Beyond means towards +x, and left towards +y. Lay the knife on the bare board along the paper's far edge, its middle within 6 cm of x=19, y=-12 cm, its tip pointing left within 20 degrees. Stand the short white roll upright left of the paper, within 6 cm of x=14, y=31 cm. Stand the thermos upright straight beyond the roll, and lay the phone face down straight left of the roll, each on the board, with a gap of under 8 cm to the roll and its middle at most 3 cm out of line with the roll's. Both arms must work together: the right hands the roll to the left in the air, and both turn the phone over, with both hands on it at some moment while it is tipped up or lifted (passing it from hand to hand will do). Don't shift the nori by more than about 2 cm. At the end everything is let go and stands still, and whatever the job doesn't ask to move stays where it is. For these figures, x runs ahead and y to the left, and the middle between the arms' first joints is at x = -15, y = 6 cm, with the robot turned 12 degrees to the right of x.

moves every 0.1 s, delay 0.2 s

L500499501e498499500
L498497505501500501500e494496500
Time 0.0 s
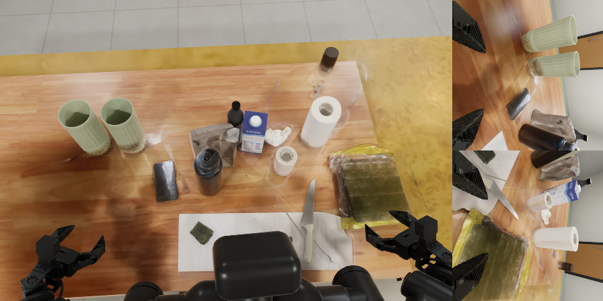C564 R617771325461558571589504545095e593747212 L398769315525557578595501469095e430738196

L497494510502501502500e487492500
L496490515502502503500e480487501
L497488519503502504500e474483503
L498485524504502504500e470479505
L500484528503502503500e466475508
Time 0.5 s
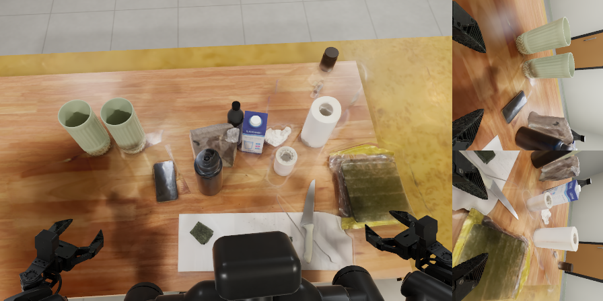C564 R617771325461558571589504545095e593747212 L397766320524555580594506468095e424734196

L503483533503502503500e462472513
L506481536504502502500e461469517
L510482539504502500500e461466522
L514485541503501499500e461465528
L518489542502499498500e463464534
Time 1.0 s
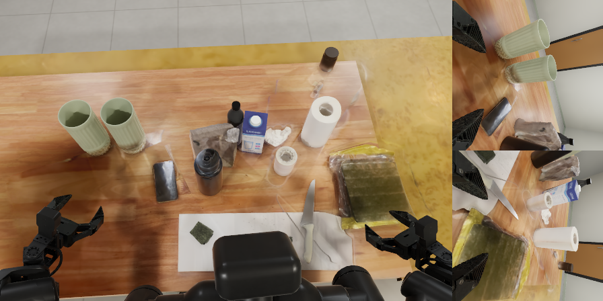C564 R617771325461558571589504545095e593747212 L398754340524548584593512466095e404719204

L522494543500498497500e466465540
L526501542498497496500e470467546
L528506541497496495500e474470551
L530515538494494495500e480473555
L531524533492493495500e485477558
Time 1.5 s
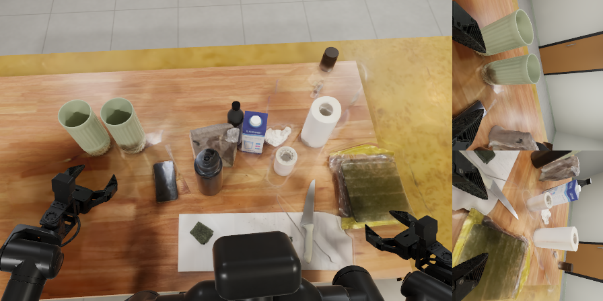C564 R617771325461558571589504545095e593747212 L407750361522545586596507472095e389705221

L534530528490492495500e491482560
L534538521488491496500e497487560
L535543515487490497500e502492560
L534549507485490498500e507498557
L533551499484491499500e511501553
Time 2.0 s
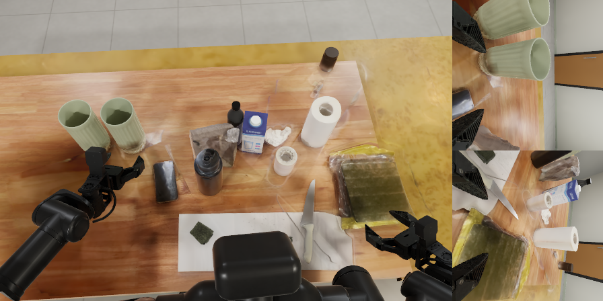C564 R617771325461558571589504545095e593747212 L423765377511558581599494491095e383695252

L530549492485491501500e513503549
L528548486485491502500e516506544
L527546481484493502500e517508539
L524540479486494503500e517509533
L520531481489495503500e515509527
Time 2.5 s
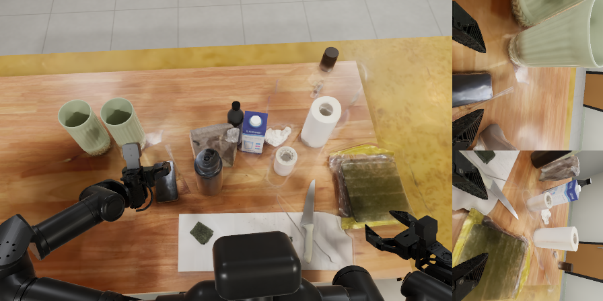C564 R617771325461558571589504545095e593747212 L437787374500576565599493509095e387696274

L517526482490496503500e513508521
L510520485492497503500e510506515
L507510492496499501500e506504508
L502504498e502501503
hold
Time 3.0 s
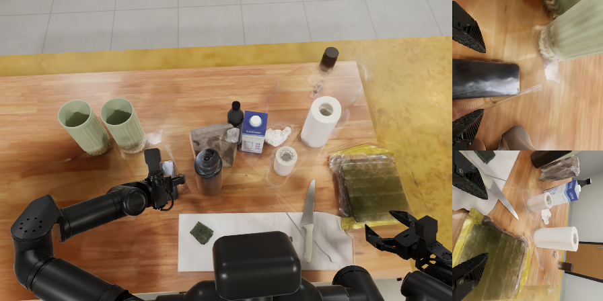C564 R617771325461558571589504545095e593747212 L445800366492586550599500517095e393699286

hold
hold
hold
L499508501
L499515502
L498518501
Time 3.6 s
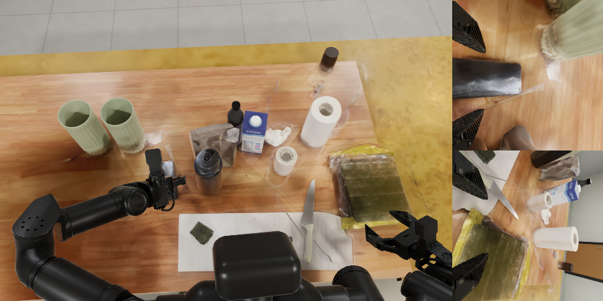C564 R617771325461558571589504545095e593747212 L445801366492586550599500517095e394700287

L499516500499499500500
L499512500
L499510499
L499509499
L499507500
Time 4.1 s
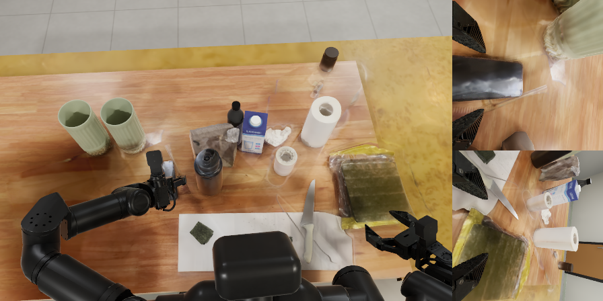C564 R617771325461558571589504545095e593747212 L445807367491587549598499518095e395702289

L500506500
L499506500
L499507499
L499506499
L500503499
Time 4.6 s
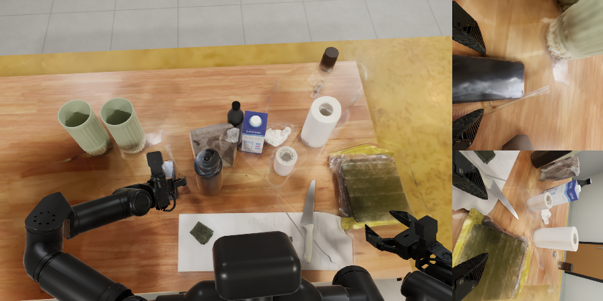C564 R617771325461558571589504545095e593747212 L444810368491587549598499518095e396703290

hold
hold
hold
L500501499500500501471
L500501499500500501471
L500501499500500500475
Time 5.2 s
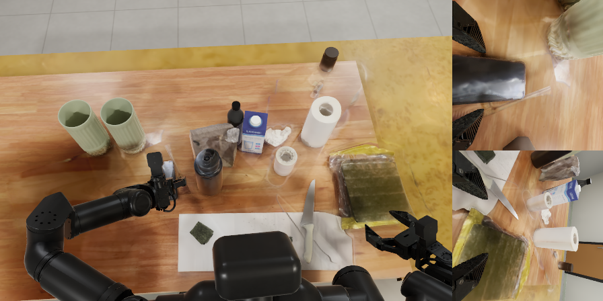C564 R617771325461558571589504545095e593747212 L444811368491587549598500518094e396704290

L500502499500500500486
L499502498500500500487
L499502498500500500487
L499489498
L499477498
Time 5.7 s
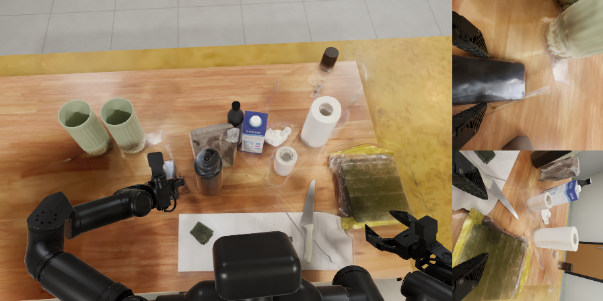C564 R617771325461558571589504545095e593747212 L445810368491586550598500518080e396704290

L500479503
L502487507
L501494504
L501495503
L500496503
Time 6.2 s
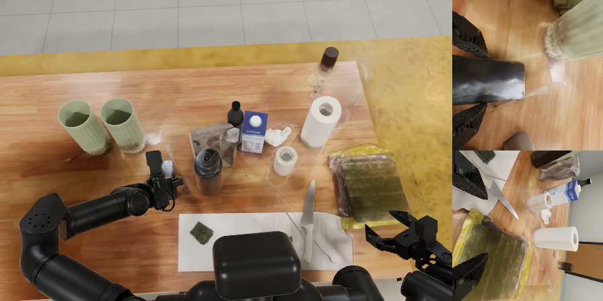C564 R617771325461558571589504545095e593747212 L444806366491587549598500518080e395702288

L501496504
L501496503
L500497502
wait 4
L500498502e500499500
L500494506502501499490e498498498
L499488512505503498490e496496495
L498482517509505497490e493493491
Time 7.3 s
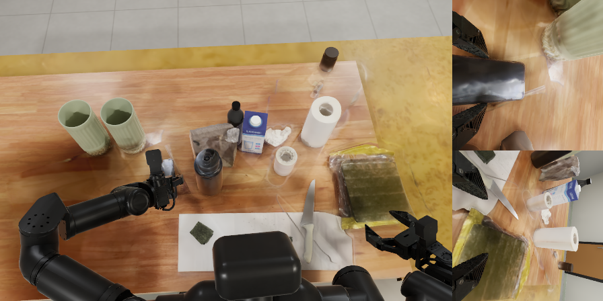C564 R617771325461558571589504545095e593747212 L444804368492586550598499518080e394701287

L498477520511507497490e491492488
L498471521512509496490e489491485
L499464522514511496490e488490481
L500459520515512496490e487490478
L502456515516514496490e487490475
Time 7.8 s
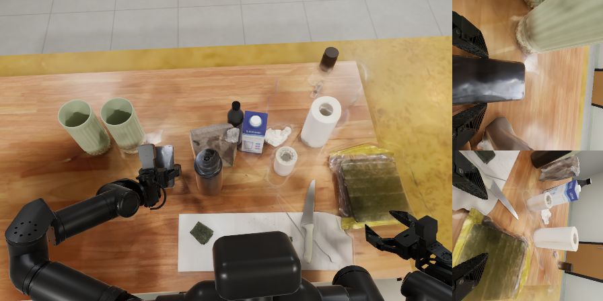C564 R617771325461558571589504545095e593747212 L444790379506574567600491501080e390697281

L504452511516516497490e487491472
L506450505517518498490e488493470
L509449498517519498490e489495467
L510451489516520499490e490498465
L512454481515522501490e491501463
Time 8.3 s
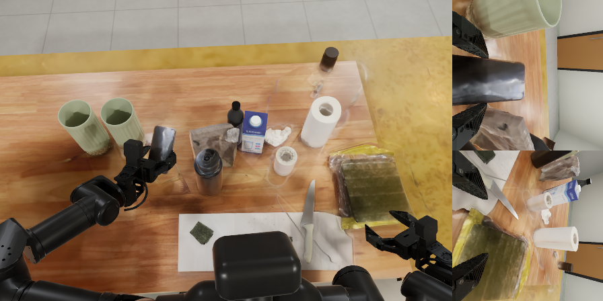C564 R617771325461558571589504545095e593747212 L448766383533550580594492467080e385694267

L513459474515522503490e493505463
L514465468514522504490e496508463
L515473461512523505490e498512464
L514481458511523507490e500517465
L513486457510522508490e503521467
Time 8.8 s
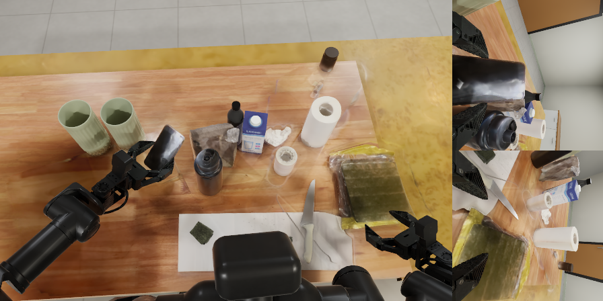C564 R617771325461558571589504545095e593747212 L457747368563535569571511430080e382697249

L511493457509521509490e505523469
L508501456507520510490e507525472
L506506458506518511490e509527475
L505509462506516512490e511528478
L503513466504515512490e512529482
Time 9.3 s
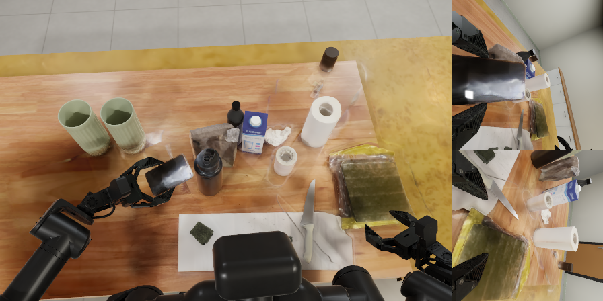C564 R617771325461558571589504545095e593747212 L462746345578542546535532412080e385708234

L501515470503514512490e513529486
L499515475503511512490e514529489
L498515478502510511490e515527491
L497514481501508510490e514525494
L497512486501507509490e513523496
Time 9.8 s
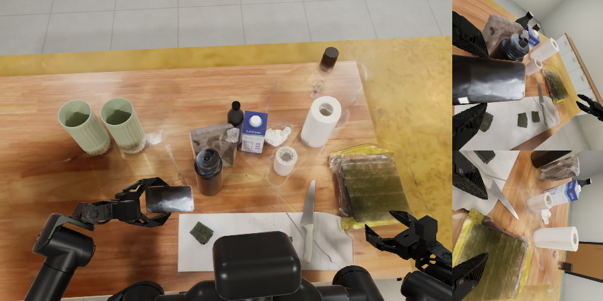C564 R617771325461558571589504545095e593747212 L462756329575559529504540409080e392721227

L498510488501506508490e512520498
L498509491501504507490e511517499
L499507493501503505490e509513499
L500504495500503504490e506510501
L501502497e504506502
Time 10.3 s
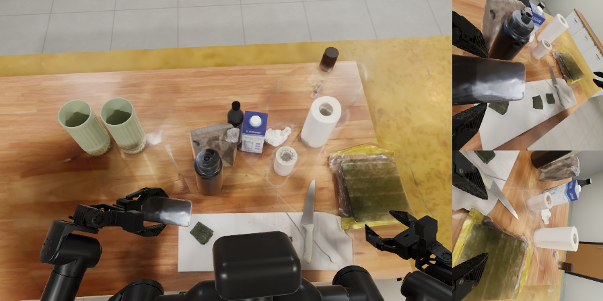C564 R617771325461558571589504545095e593747212 L459761324567570524490541409080e397730226

L502500499e502502501
L502501499
L501501498
L501501498
L501501499
L501501499
L501501499
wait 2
R497500503e500500501
R489499510502499503500e501502503
R478497521505498506500e502504506
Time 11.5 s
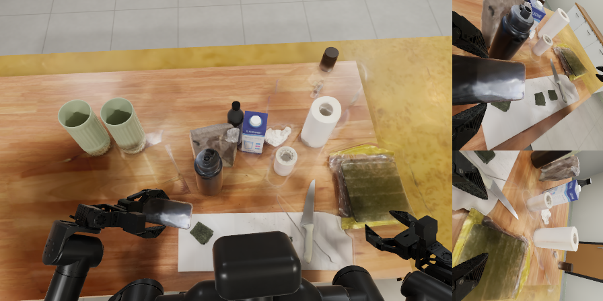C564 R617771325461558571589504545095e593747212 L459762323566571523487540409080e399733226

R466495531507497509500e502506510
R455493537508496512500e503508514
R444491541508495515500e504509517
R435489542507494518500e505510519
R426486540505494520500e505510521
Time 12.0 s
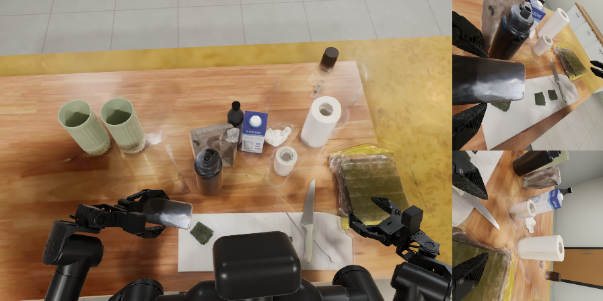C564 R601768338451544575586513549095e594750216 L459762323566571522487540409080e399733226

R419484536503493521500e504510522
R413482529501492522500e503510523
R410482521498492522500e503509523
R407484512495491521500e503508523
R406486501491489520500e503507524
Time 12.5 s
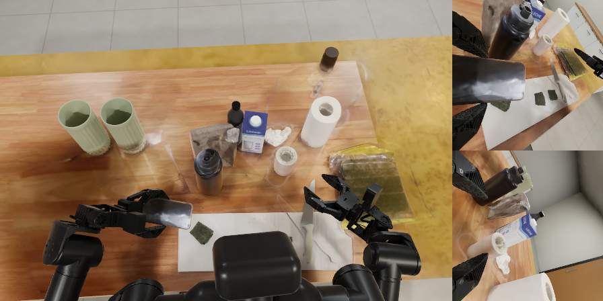C564 R561760354432518571571541558095e595754226 L459762323566571522487540409080e399733226

R407488490488487518500e503507524
R411491481487486514500e503506523
R416494472486486511500e502505522
R423496464485485509500e502504519
R431499458485485507500e502503518
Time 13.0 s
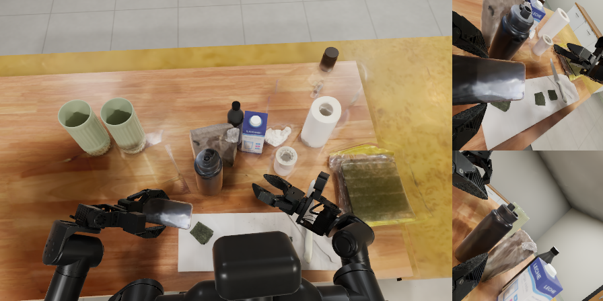C564 R516754349416507554542571556095e596758237 L459762323566571522487540409080e399733226

R441502456486486504500e502502516
R450503455487486502500e502501514
R461503458489487501500e502501513
R471503464491490500500e502501510
R480503473493493499500e501500507
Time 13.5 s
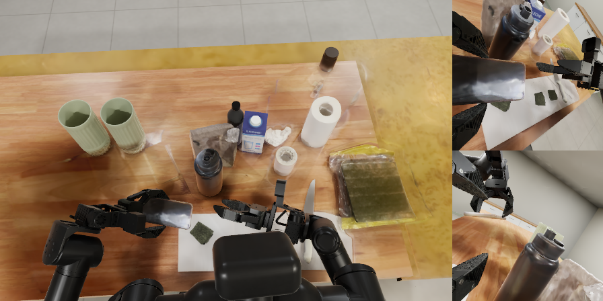C564 R484754325404511527522588542095e597759245 L459762323566571522487540409080e399733226

R488502483496495499500e501500505
R496501494e500500503
hold
hold
hold
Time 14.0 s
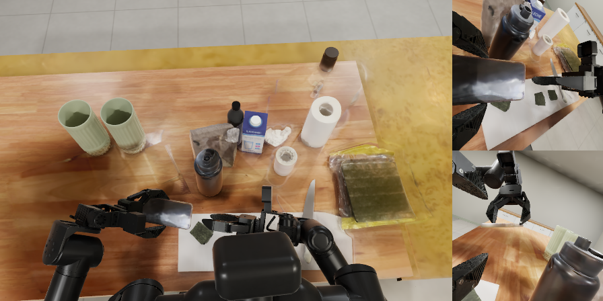C564 R479755317403514519520590537095e597759248 L459762323566571522487540409080e399733226

hold
R495501501500500500460
R491501502500500500460
R489501502500500500460
R490501503500500500467
R490501503500500500483
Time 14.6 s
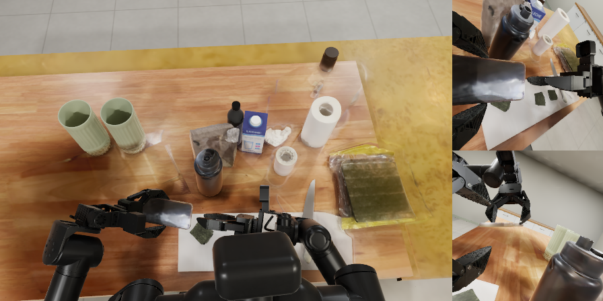C564 R477756318403514519521591537067e595760249 L459762323566571522487540409080e399733226

R491501502500500500492e501500509
R493500501e505499509
R495502500
R495501501
R494501501
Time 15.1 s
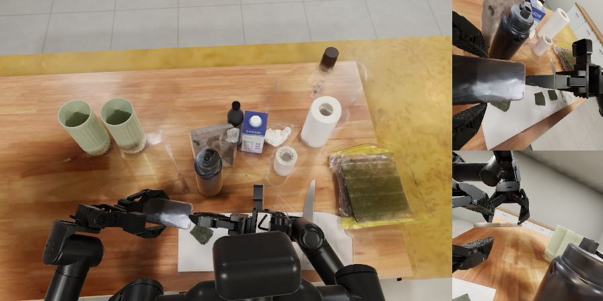C564 R473756319403514519520591537043e594760252 L459762323566571522487540409080e399733226

R494501501
R495501501e502499507
R496500502e504499508
R496501500
R496501500
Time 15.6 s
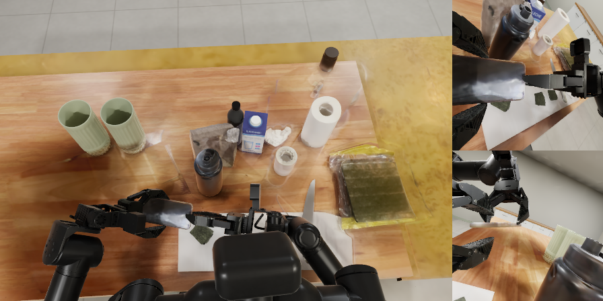C564 R470756319403514519520591537043e593760253 L459762323566571522487540409080e399733226

R496501501
R495501501
R495501501
R495500501e502499508
R496500502e504499509
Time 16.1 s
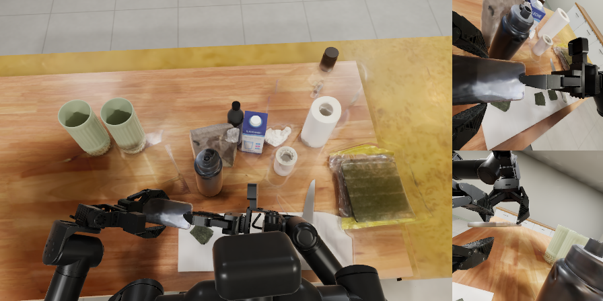C564 R469757320403514519521591537043e593760255 L459762323566571522487540409080e399733226

R496502500500499499500
R498502500
hold
hold
hold
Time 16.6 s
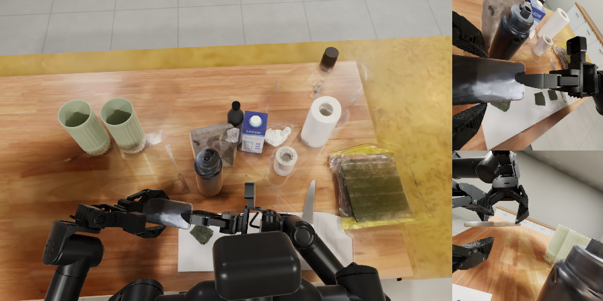C564 R467757320403515519521590537043e593760257 L459762323566571522487540409080e399733226

R499500499500499500460
R499500499500499500460
R500499500500500500467
R500500500500500500487
R500502501500500500492
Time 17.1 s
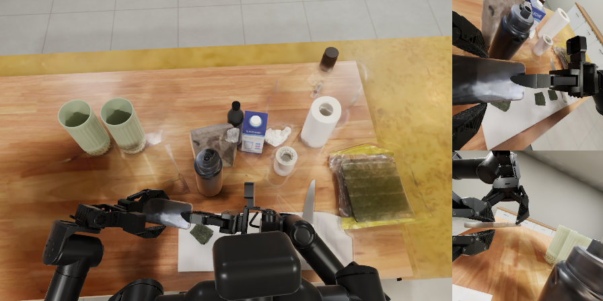C564 R467757320403514518520591537012e593760258 L459762323566571522487540409080e399733226

R500501501500500500492
R500501500500500500492
R501501500
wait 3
L500500500500500500515
L500500500500500500515
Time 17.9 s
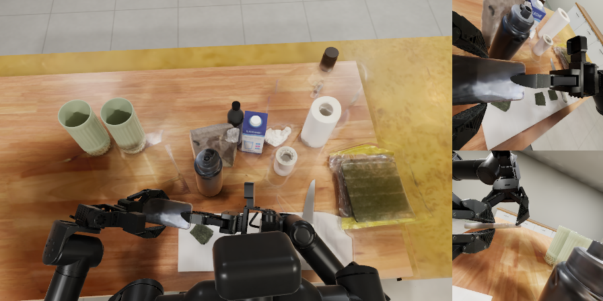C564 R467756320403514518520591537010e593760258 L459762323566572522487540409080e399733226

L500500500500500500513
R499495499 L499501500500500500507
R499495499
R499496500
R499497500
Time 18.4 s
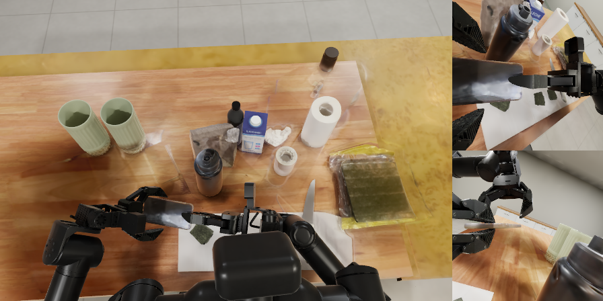C564 R467758320403515518521591537010e593760257 L460762323567571522487540410095e399733226

R499498500
L499497499
L498494497
L498492497
L499493498
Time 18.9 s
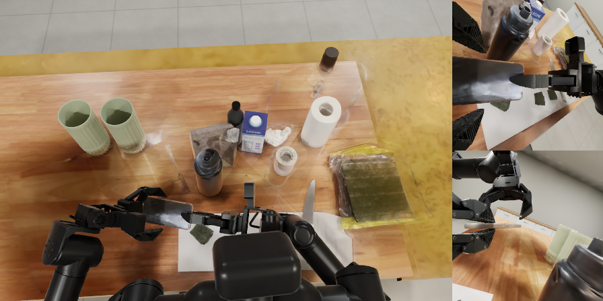C564 R467757320403515518520591537010e593760257 L459761323567571522487540409095e399733226

L499494498
L499494497
L499495498
Re505498503 L499496498
Re506498504 L499496498
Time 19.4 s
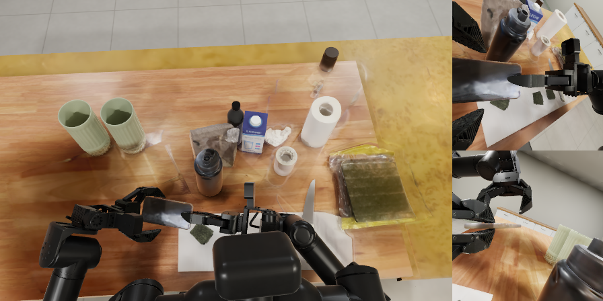C564 R467757320403514518520591537010e594760258 L459758321566571522487541410095e399732225

L499496498
L499496498
L499496498
L499496498
L499496498
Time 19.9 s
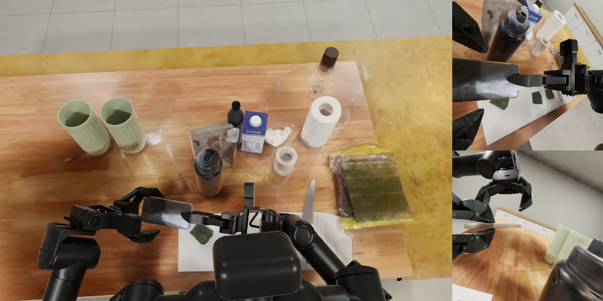C564 R467757320403514518520591537010e594760258 L458756321566571522487541410095e399732224

L499496498
L499495498
L499495498
L499497499
R500500500522497495492
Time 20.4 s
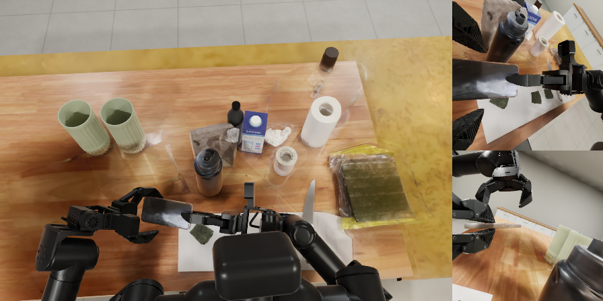C564 R467757320403514518520591537010e596759259 L458754320566571522487541410095e399732224

R500500500544494490492 Le497495499
R501498499551492488492 Le496494499
R500498497551491488492
R499499497551492488492
R499500496551492488492
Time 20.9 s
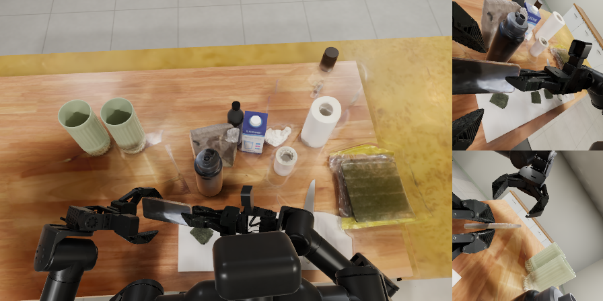C564 R467757321403514519523542588010e602756264 L457754320566571522487540409095e398731224

R500501495551491487492
R500502497551492487492
R501502500551492488492
R500502500551492488492
R501502503551493488492
